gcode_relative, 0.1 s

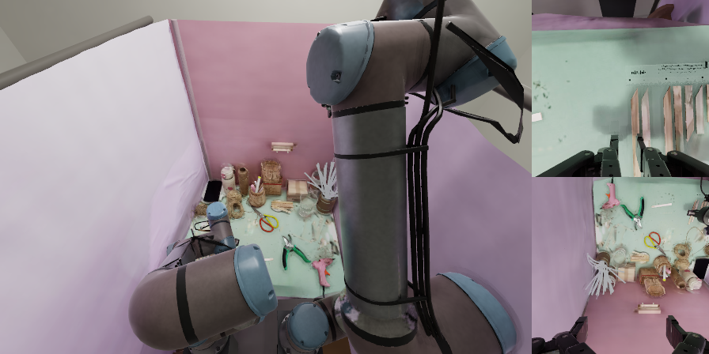R 370 -237 720, 46 -2 -89, 3 100 -1, 88. L 324 149 37, 0 0 -100, 12 99 0, 22. Camera -127 -34 987, 70 0 -71, 2 -100 1

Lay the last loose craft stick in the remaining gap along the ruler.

T1 G91 G1 X0.0 Y0.0 Z0.0 A0.0 B0.0 C0.0 S87.6
T2 G91 G1 X-1.7 Y-18.5 Z0.4 A0.0 B0.0 C-5.3 S22.4
